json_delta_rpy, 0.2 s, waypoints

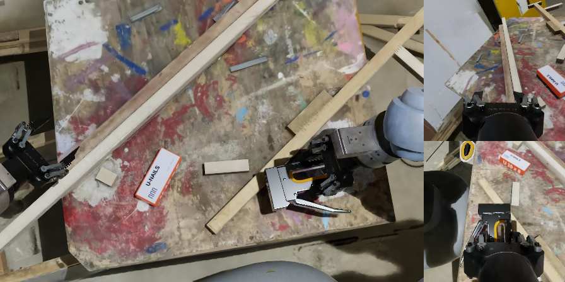R 274 -208 76, 7 41 -91, 99 -15 1, 53. L 485 174 116, 48 -60 -64, -88 -37 -30, 69. Camera 115 28 1211, 24 -9 -97, -34 -94 0

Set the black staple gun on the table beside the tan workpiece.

{"right": {"position": {"x": -28.4, "y": -11.2, "z": -12.2}, "rotation": {"roll": 0.2, "pitch": 0.7, "yaw": -0.3}, "grip": 0.11}, "left": {"position": {"x": -6.1, "y": -2.7, "z": -5.1}, "rotation": {"roll": 4.6, "pitch": 1.7, "yaw": -7.9}, "grip": 0.59}}
